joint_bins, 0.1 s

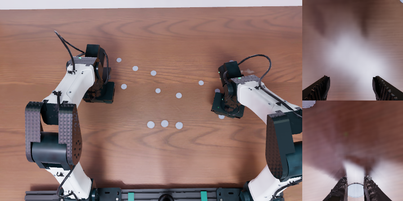R joints 10 105 58 -42 1 26, 299 -202 13, 1 -1 -100, -28 -96 0, 19. L joints -5 110 73 -54 1 0, 336 229 54, -2 0 -100, -7 -100 0, 38. Camera 30 25 906, 33 4 -94, 0 -100 -4

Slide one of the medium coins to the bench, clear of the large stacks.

130 126 124 130 128 128 47 128 128 128 128 128 128 105
